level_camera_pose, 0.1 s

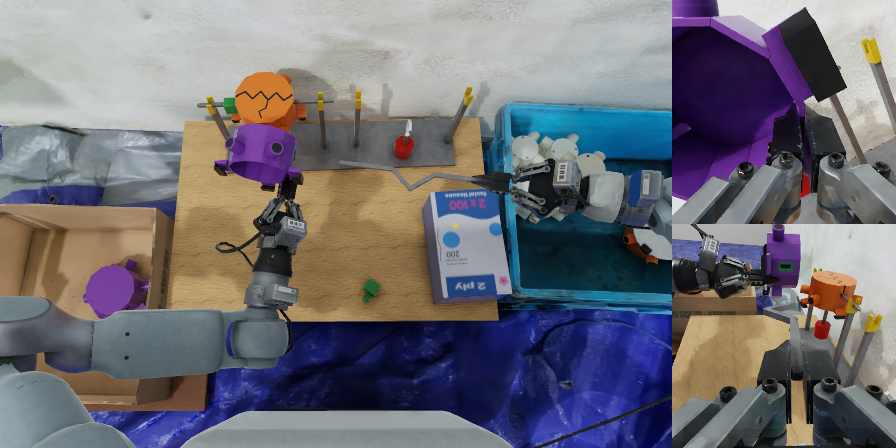R 221 722 288, -94 23 24, 21 -14 97, 7. L -94 782 330, 15 -6 99, 88 46 -10, 4. Camera 1184, -2 96 28, 100 2 0
R555681322406523524521486597007 L476695333515494599588546490004

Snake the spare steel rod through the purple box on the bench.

R550685325402507517516493598000 L476696332514495599588546490000
